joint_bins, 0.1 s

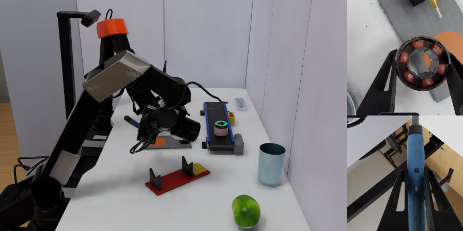R joints 11 117 -87 85 55 -6, 222 -145 121, -43 75 -50, -17 -62 -77, 15. L joints -60 103 -58 3 25 -25, 269 25 61, 59 -26 -77, -41 -91 0, 43. Camera 354 -1099 573, -3 92 -40, 100 4 0

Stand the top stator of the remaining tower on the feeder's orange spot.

128 128 128 128 128 128 0 125 132 124 129 129 128 86
